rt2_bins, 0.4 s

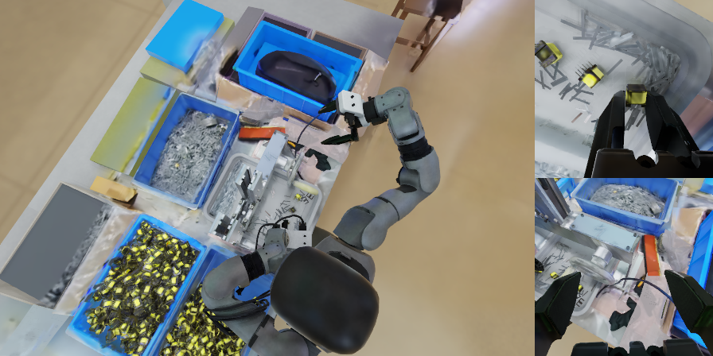R 173 -341 263, 68 43 -59, 52 -85 -3, 82. L 122 -57 34, -9 -13 -99, -47 88 -8, 18. Camera 146 -6 853, 13 -23 -96, -86 -50 0

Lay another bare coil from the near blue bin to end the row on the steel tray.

0 128 128 128 128 128 128 0 127 124 124 128 128 128 222
